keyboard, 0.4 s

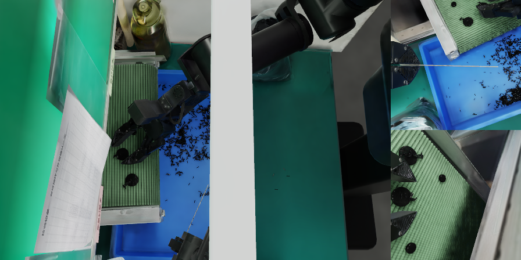R -187 927 184, -69 58 -43, -53 0 85, 46. L -26 787 -36, -25 97 8, 88 26 -41, 1. Camera 1122, 0 97 25, 100 0 0

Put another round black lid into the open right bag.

R> f4 L> x1
